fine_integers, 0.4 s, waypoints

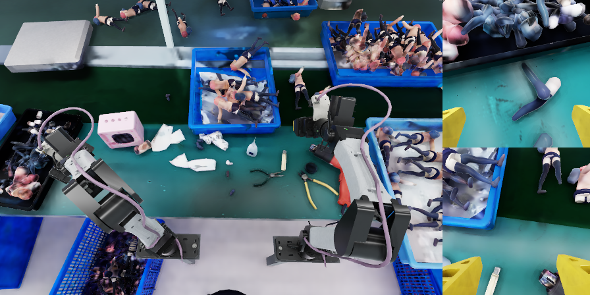R 386 -239 177, 68 13 -72, 18 -98 -1, 67. L 259 591 103, 27 64 -72, 93 -36 3, 94. Camera -96 46 890, 47 2 -88, 2 -100 -1
38601,-23910,17678,-28395,-2477,-11334,6717,25932,59146,10256,-21206,-14818,-8876,9372

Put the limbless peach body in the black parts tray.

38644,-23952,17680,-28386,-2519,-11344,6748,23764,47091,11344,-21097,-12758,-11941,9435
